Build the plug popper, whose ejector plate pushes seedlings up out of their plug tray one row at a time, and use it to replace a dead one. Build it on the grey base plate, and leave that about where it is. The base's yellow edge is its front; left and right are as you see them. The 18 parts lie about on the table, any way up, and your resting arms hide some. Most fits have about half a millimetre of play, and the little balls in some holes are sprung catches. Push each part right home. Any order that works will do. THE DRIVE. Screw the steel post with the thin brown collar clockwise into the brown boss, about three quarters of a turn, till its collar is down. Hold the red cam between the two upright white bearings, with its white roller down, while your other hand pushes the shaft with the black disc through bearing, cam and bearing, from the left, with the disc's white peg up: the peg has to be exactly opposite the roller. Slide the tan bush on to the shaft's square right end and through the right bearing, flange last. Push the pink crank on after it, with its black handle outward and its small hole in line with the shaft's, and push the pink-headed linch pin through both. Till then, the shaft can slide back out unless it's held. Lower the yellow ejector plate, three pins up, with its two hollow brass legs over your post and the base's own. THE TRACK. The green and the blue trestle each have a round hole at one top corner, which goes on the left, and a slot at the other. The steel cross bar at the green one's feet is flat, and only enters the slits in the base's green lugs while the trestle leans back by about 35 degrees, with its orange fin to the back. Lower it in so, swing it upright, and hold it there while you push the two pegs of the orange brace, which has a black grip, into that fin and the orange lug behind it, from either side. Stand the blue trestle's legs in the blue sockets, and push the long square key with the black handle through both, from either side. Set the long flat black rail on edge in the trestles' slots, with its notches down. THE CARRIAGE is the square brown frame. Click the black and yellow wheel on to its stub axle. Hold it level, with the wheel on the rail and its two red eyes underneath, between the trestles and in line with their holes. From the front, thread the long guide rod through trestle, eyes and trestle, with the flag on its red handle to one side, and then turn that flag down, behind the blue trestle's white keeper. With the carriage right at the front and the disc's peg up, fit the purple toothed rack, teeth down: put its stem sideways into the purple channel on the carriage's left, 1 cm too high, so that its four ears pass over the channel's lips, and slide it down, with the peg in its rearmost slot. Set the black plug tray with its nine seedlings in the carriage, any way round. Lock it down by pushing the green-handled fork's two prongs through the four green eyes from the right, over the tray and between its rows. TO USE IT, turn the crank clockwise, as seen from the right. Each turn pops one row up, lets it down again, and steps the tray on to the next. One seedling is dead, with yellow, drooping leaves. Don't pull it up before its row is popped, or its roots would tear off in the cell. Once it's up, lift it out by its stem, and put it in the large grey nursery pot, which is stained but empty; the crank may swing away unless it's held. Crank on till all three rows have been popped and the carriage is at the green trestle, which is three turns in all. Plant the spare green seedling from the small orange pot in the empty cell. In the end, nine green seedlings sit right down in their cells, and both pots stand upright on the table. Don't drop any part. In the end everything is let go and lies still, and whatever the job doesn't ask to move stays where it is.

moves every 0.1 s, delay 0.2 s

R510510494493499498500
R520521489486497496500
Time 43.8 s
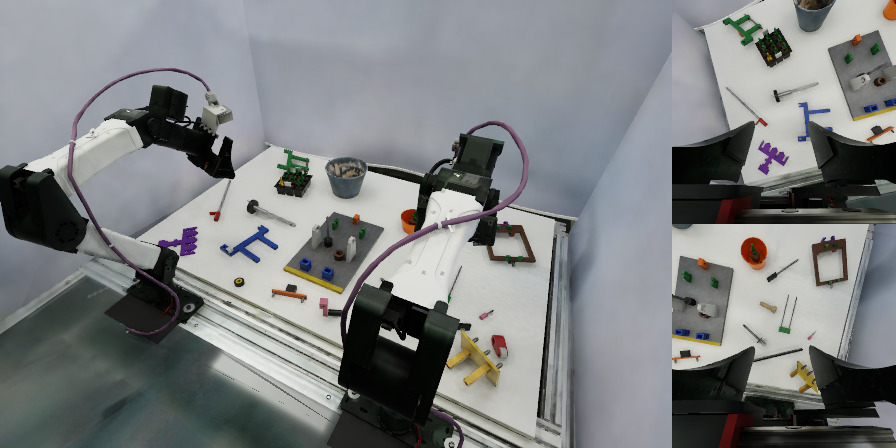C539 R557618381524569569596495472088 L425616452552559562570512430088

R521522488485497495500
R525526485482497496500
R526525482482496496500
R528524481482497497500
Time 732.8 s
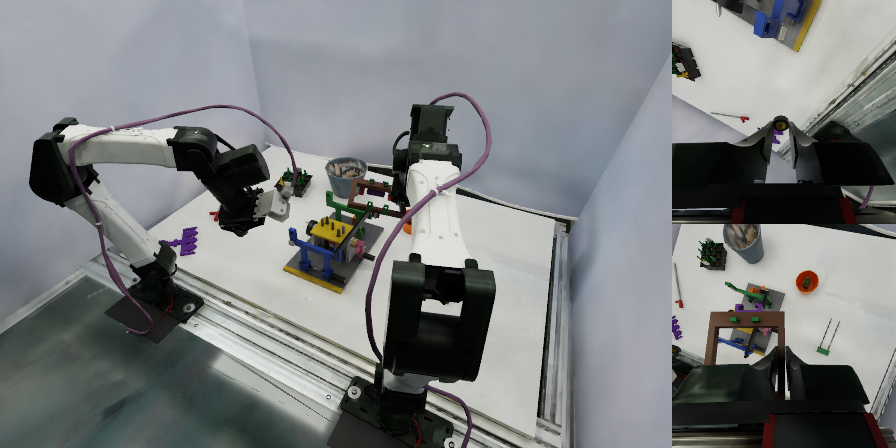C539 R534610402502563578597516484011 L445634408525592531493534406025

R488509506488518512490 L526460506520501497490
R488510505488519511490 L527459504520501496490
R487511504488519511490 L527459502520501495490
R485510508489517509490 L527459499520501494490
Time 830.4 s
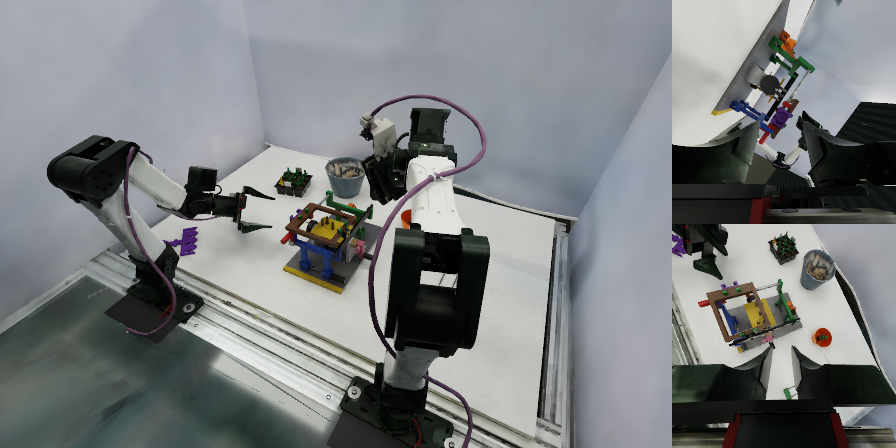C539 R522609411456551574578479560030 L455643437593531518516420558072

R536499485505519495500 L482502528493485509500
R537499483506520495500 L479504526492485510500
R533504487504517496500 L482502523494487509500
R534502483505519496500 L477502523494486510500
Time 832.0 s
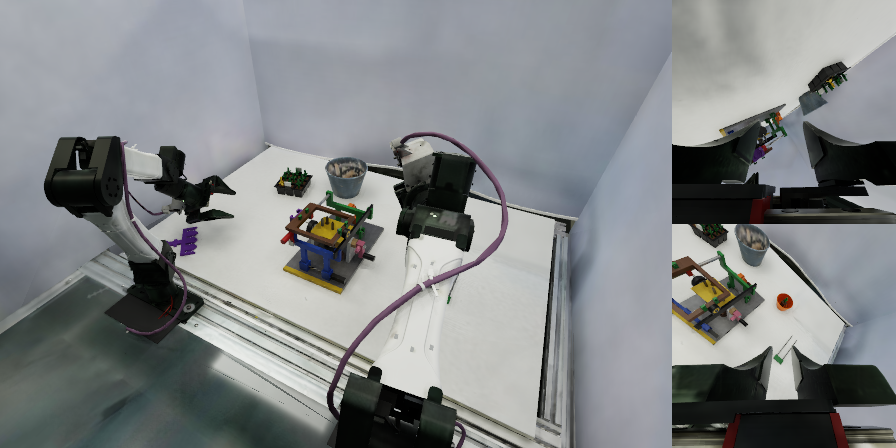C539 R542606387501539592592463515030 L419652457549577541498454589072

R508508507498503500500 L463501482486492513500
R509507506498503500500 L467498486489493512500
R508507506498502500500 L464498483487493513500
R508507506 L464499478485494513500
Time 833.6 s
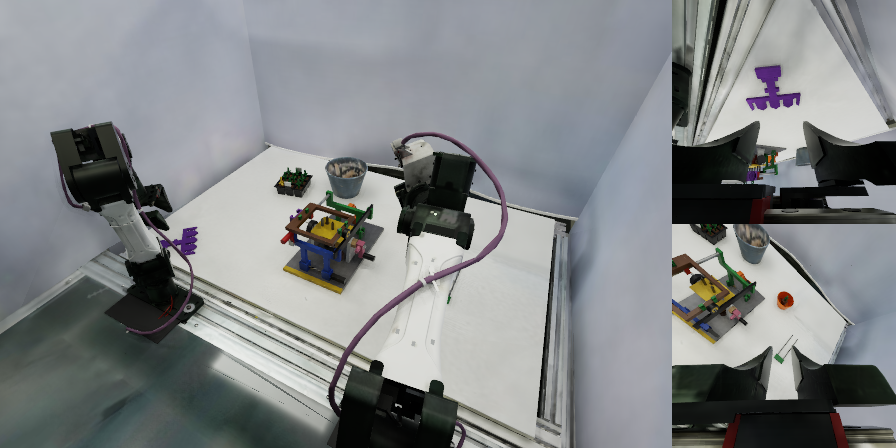C539 R543608387501541591592464515030 L376653440505599509478492597072

R505502504 L478514493494498506500
R505502504 L482511495495499505500
R505502504 L487512495496499505500
R505502504 L489512496496500504500
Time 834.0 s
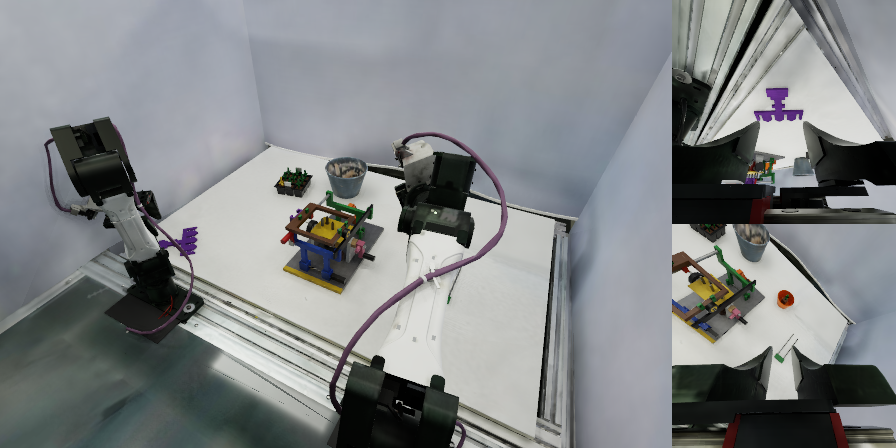C539 R543608388501542591592465515030 L369656437502600502475498597072

R505502504 L490513496497500504500
R505502504 L491513496497500504500
R504502504 L492511497497500504500
R504500502 L495506498498500503500
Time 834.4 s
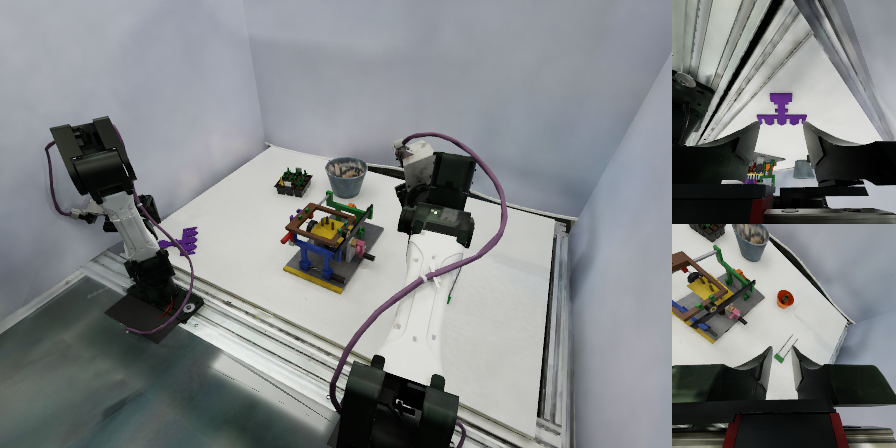C539 R543608388501542591592465515030 L369659436502600500474501597072

R503499501 L497502498498500502500
R502498501 L497501498
R502499501 L497501498
R501499501 L497501498
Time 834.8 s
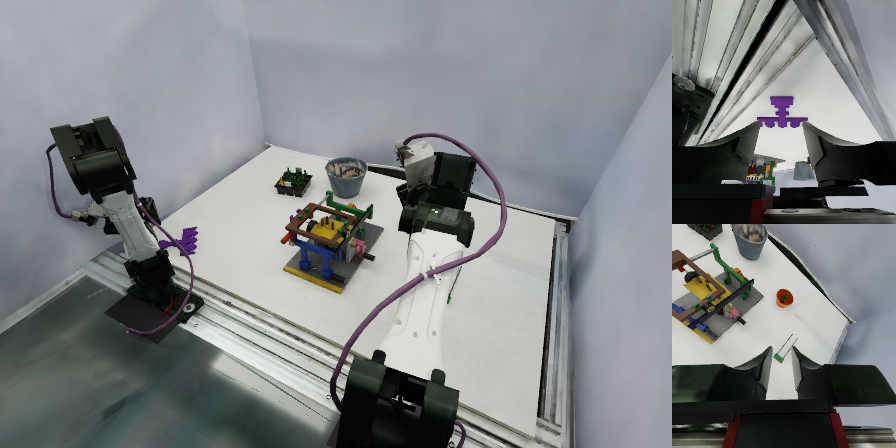C539 R544609388502542591592465514030 L369660435502600499474501597072

R501499501 L497501498
R501499501 L497501498
R501499501 L497501498
R501499501 L497501498
L498501499
L498501499
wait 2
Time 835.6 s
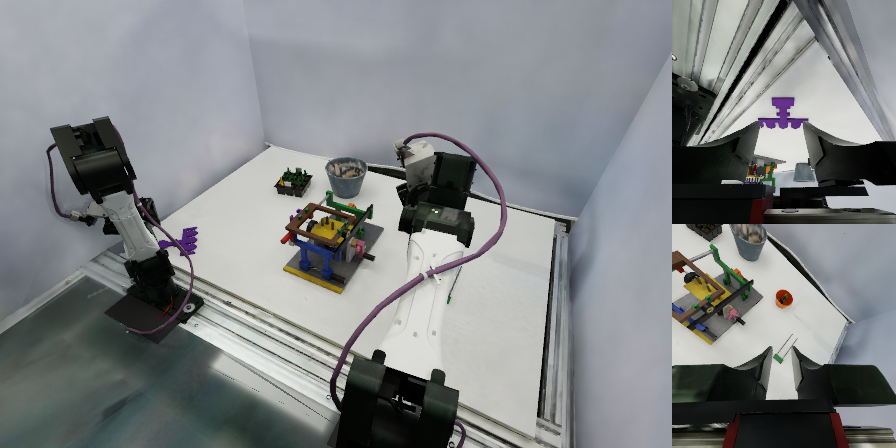C539 R544609388502542591592464514030 L368660435501600498474502597072

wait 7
L497508505502500501500
L495515509504500502500
L495515509504501503500
L496516509504501502500
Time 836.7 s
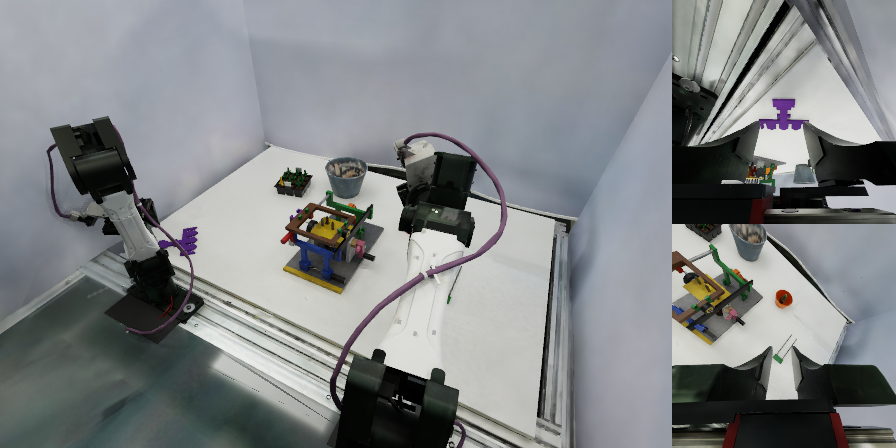C539 R544609389502542591592464514030 L368661434500600497474503597072

L497513508504501501500
L498512507503502501500
L498511507503502500500
L499510507503502500500
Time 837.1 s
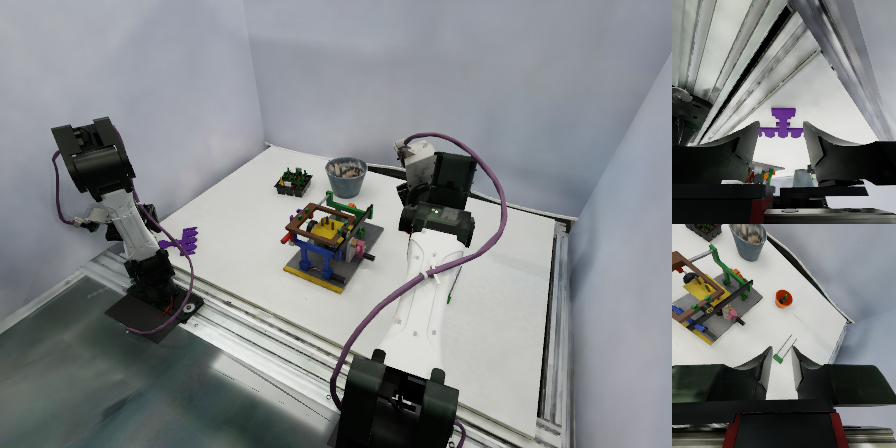C539 R544609389502542591592464514030 L368666434499600497473502596072

L499509507504502500500
L500508506503503500500
L501507505503503499500
L502507503502503499500
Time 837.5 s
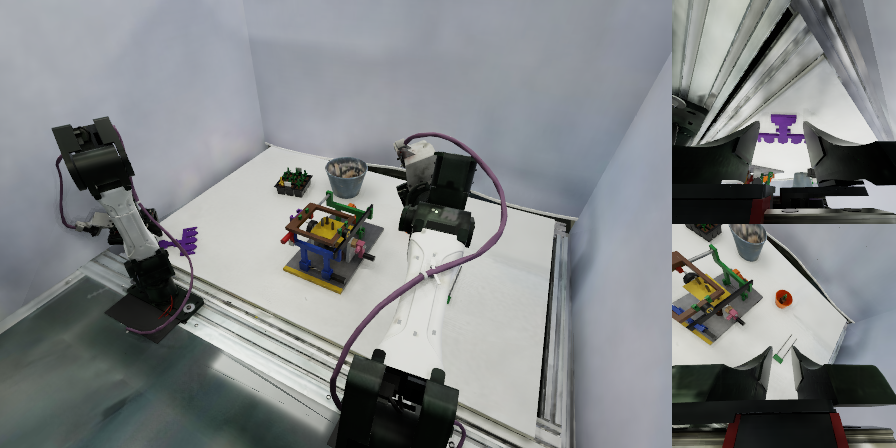C539 R544609389502542591592464514030 L367670434499600497472503596072

L502506504502502499500
L502503504502502499500
L502501504502502498500
L502500504502502498500
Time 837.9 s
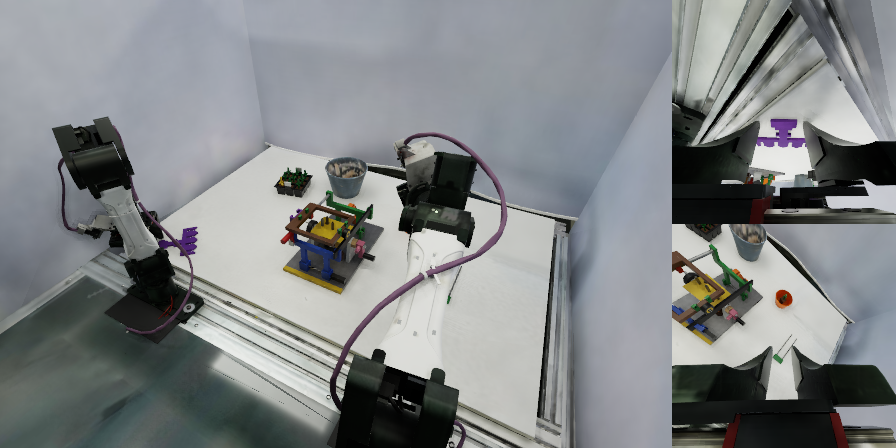C539 R544609389502542591592464514030 L367672434499600497473503596072

L502500504502502499500
L502500504502502499500
L502499504502502499500
L502499504502502499500
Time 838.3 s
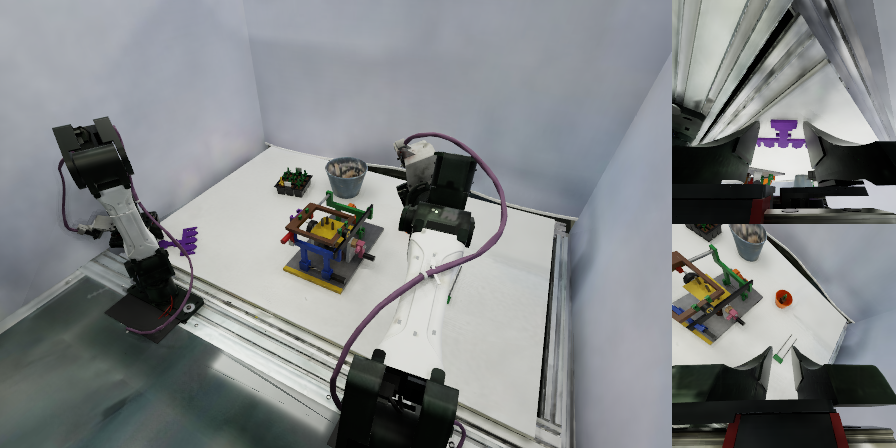C539 R544609389502542591592464514030 L367672434499600496473503596072

L502499504502502499500
L502499504502502499500
L502499504502502499500
L502499504502502499500
L502499504502502499500
L501499504502502499500
L501499503
L501499503
L500499503
L500500503
L500499503
L500499503
L500500503
L500500503
L500500503
L500499503
L500499503
L500500503
L500500502
L500500502
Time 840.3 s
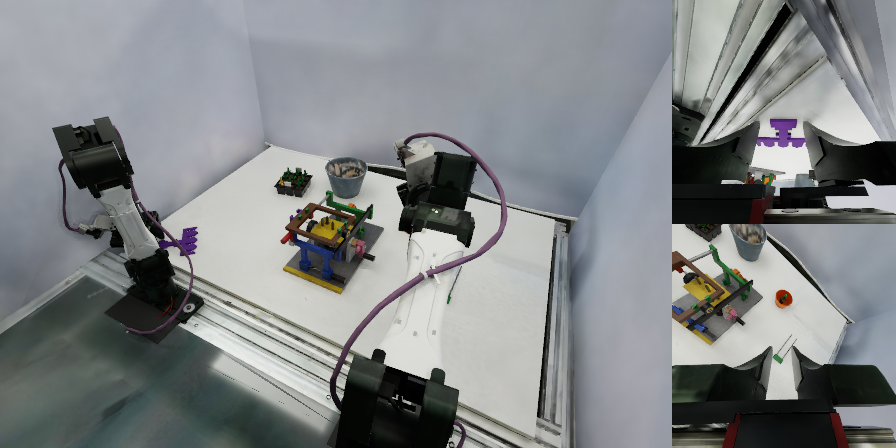C539 R544609389502542591592464514030 L368672434500600497474503596072

L500500502
L500500502
L499500502
L499500502
L499500502
L499500502
L499500502
L499500502
L499500502
hold
L499500502
L498500501
L498500501
L498500501
L498500501
L498500501
L498500501
L498500501
L498500501
L499500501501500500460
L499500501501500500460
L499500502501500500460
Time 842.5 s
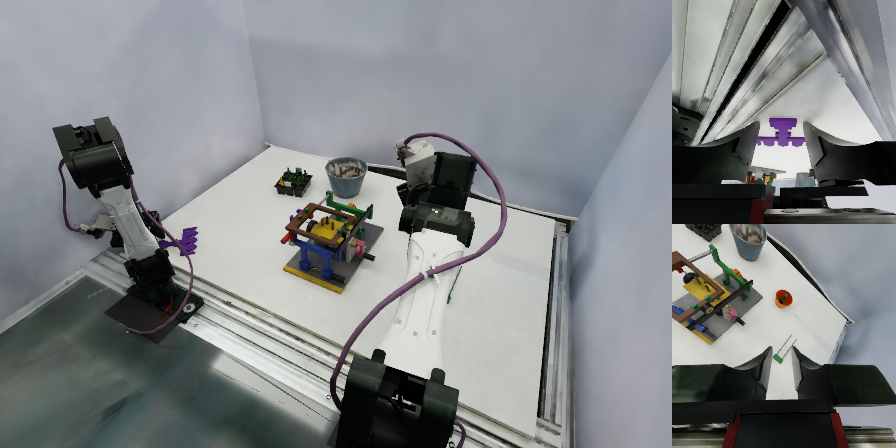C539 R544609389502542591592464514030 L368672435500600498474502597066

L499500502501500500460
L499500502501500500460
L499499502501500501460
L499499501
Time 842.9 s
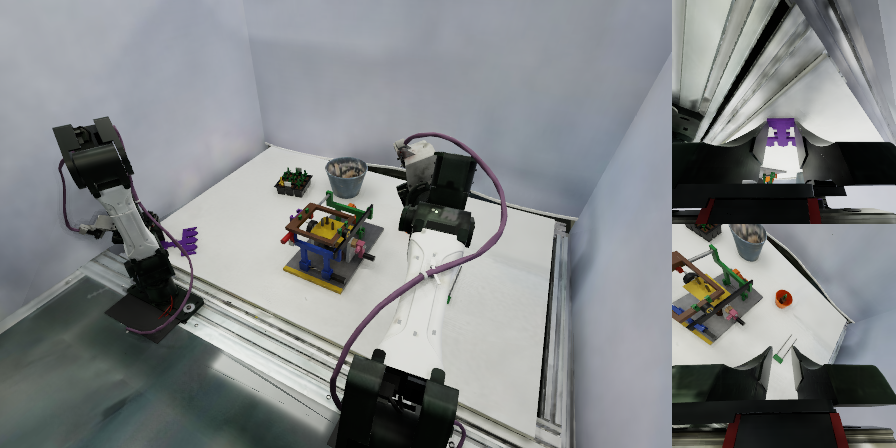C539 R544609389502542591592464514030 L368672435501600498475502597042

L499499501
L498499501
L499499501
L499499501
L499499502
L499499501
L498500501
L498499501
L499500501
L499499501
L499500501
L498499501
R490497504499498506505 L502486495499501499490
R480494508497496512505 L506473489498503498490
R473491510496495515500 L508463484497503497490
R462482513497493518500 L510452486500505500490
R454479514497491520500 L512447487504505502490
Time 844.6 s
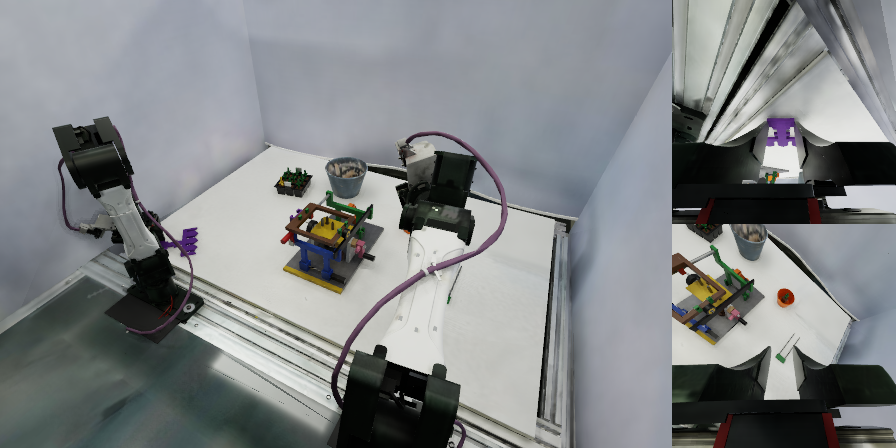C539 R543609389501544590594469514035 L369670434501600497478503597042

R456479511497492520500 L512453487504505502490
R454477511497492520500 L516459489504507502490
R453479511495492520500 L520465491503509501490
R452479510494491519500 L524470493502509500490
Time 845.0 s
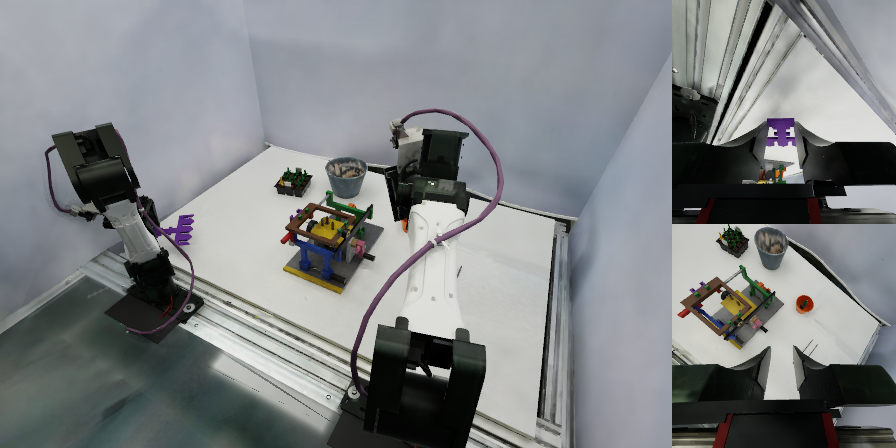C539 R533606395488547588597486521035 L369657435495600508486492599042

R450479509493491519500 L525472494502510500490
R450479507493492519500 L526474496503510499490
R448479505493491519500 L526476498503510499490
R447479503492491519500 L525477500504510499490
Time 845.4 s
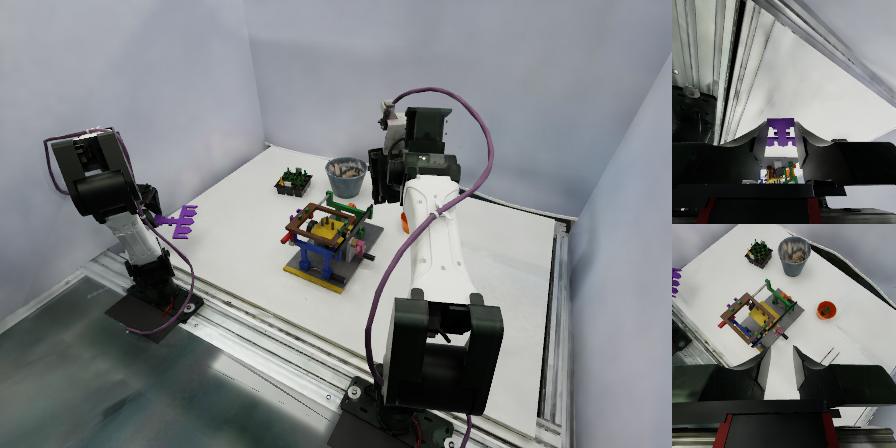C539 R520602399475549583596503527035 L372649438491598517501483599042

R446480502490492519500 L525477503504510499490
R445479501490492519500 L525478504505510499490
R459484498492494514500 L520483500503506498490
R460485496492494513500 L520483500503506498490
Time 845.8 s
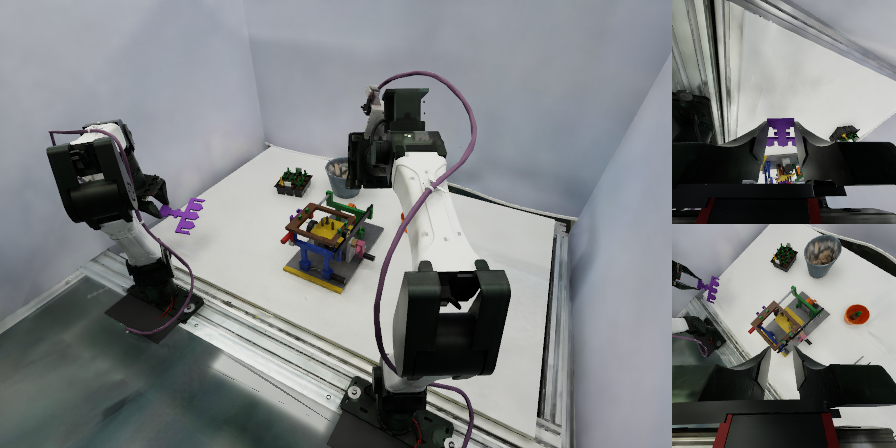C539 R506598403461550577592521533035 L377643442490596525517477596042

R458484494491494513500 L521482501504506498490
R448481495490492515500 L525479505506509498490
R457484495492493512500 L521482503505506498490
R459485494493492510500 L521481503506507497490
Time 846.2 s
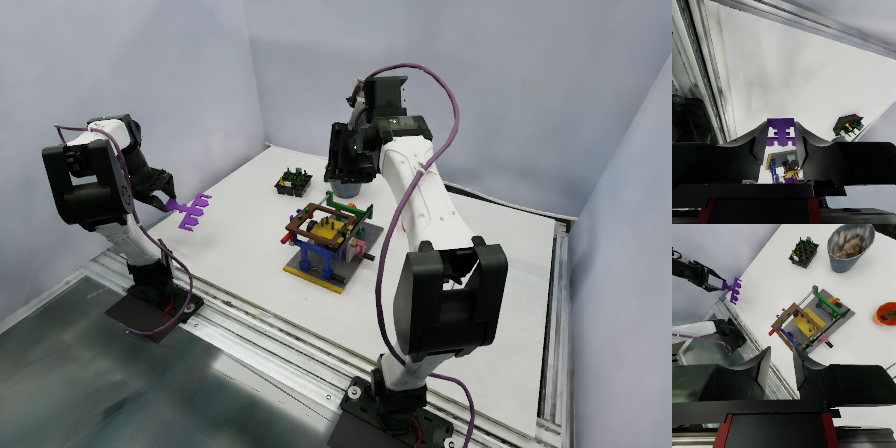C539 R495595404452551571588534534035 L382640445492595531528473592042

R458484493494491508500 L523480504506508497490
R452480494496489508500 L527479506507510497490
R465484494498491506500 L534474509509513497490
R482490495499496504500 L538472510510515497490
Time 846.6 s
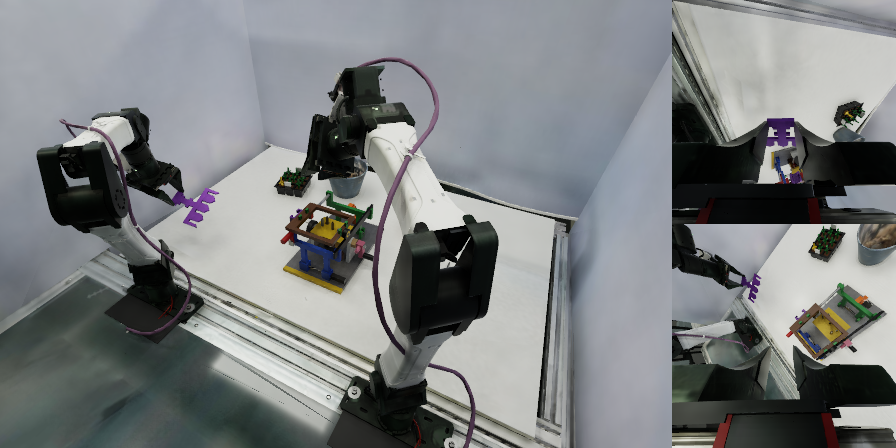C539 R483592404444552565582544536035 L387637448494593537539468586042

R495492494 L543469510511517497490
R496491495 L545469509512518496490
R497492495 L533476504508512496490
R496492495 L533477502507512495490
